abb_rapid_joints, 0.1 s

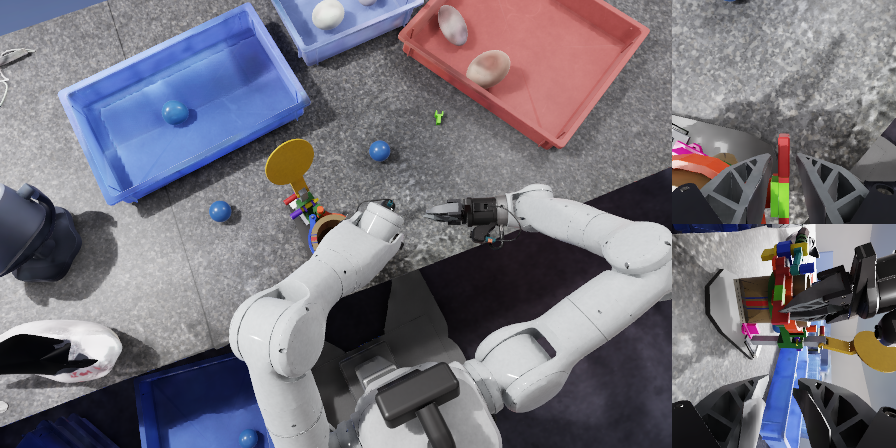R joints 57 -25 -112 -100 -35 -33 -60, 364 -265 196, 41 88 -25, 17 19 97, 24. L joints 139 98 -137 -94 -155 36 16, 380 -117 172, 18 -16 -97, -80 -60 -4, 17. Camera 191 77 1257, 22 -10 -97, -41 -91 0
T_ROB_R: MoveAbsJ [57.5,-25.4,-111.8,-100.5,-34.6,-33.1,-60.4], vmax, fine, tool0;
T_ROB_R: g_MoveTo 24.2;
T_ROB_L: MoveAbsJ [138.8,97.5,-137.0,-93.6,-155.4,36.0,16.0], vmax, fine, tool0;
T_ROB_L: g_MoveTo 17.4;

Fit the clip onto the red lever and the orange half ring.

T_ROB_R: MoveAbsJ [56.3,-24.2,-111.2,-100.0,-33.0,-33.5,-60.1], vmax, fine, tool0;
T_ROB_R: g_MoveTo 21.4;
T_ROB_L: MoveAbsJ [136.7,96.4,-137.8,-94.6,-156.2,37.3,15.9], vmax, fine, tool0;
T_ROB_L: g_MoveTo 17.8;
